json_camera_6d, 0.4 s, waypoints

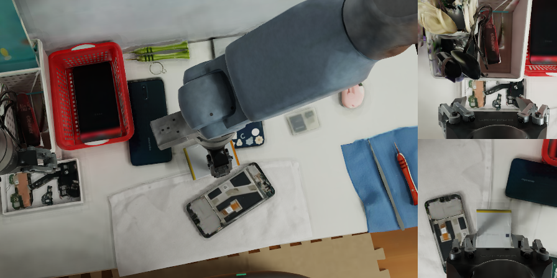R 5 29 1047, 0 27 96, -33 -91 26, 61. L -312 61 1004, -1 24 97, 99 -16 5, 89. Camera 1054, 0 -28 -96
{"right": {"position": [0.005, 0.029, 1.047], "rotation": [-0.945, 0.313, -0.091, -0.326, -0.910, 0.257], "gripper": 0.061}, "left": {"position": [-0.312, 0.061, 1.004], "rotation": [-0.167, -0.958, 0.234, 0.986, -0.159, 0.053], "gripper": 0.089}}

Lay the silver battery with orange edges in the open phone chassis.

{"right": {"position": [0.036, 0.078, 1.034], "rotation": [-0.871, 0.471, -0.139, -0.491, -0.836, 0.246], "gripper": 0.046}, "left": {"position": [-0.250, 0.055, 1.012], "rotation": [-0.150, -0.970, 0.190, 0.989, -0.145, 0.042], "gripper": 0.089}}
